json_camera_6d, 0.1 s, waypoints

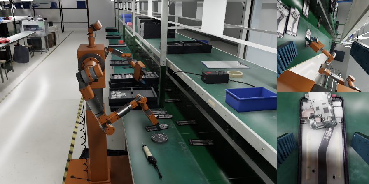R 141 260 1856, 48 76 44, 30 33 -90, 87. L 59 -116 2101, 46 61 -65, 21 -78 -58, 87. Camera 899, 0 -94 -34
{"right": {"position": [0.141, 0.260, 1.856], "rotation": [0.826, -0.559, 0.070, 0.297, 0.327, -0.897], "gripper": 0.087}, "left": {"position": [0.059, -0.116, 2.101], "rotation": [0.861, -0.137, 0.490, 0.208, -0.784, -0.585], "gripper": 0.087}}

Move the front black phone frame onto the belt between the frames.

{"right": {"position": [0.141, 0.261, 1.857], "rotation": [0.827, -0.558, 0.070, 0.299, 0.331, -0.895], "gripper": 0.033}, "left": {"position": [0.060, -0.118, 2.101], "rotation": [0.860, -0.140, 0.490, 0.207, -0.782, -0.588], "gripper": 0.088}}
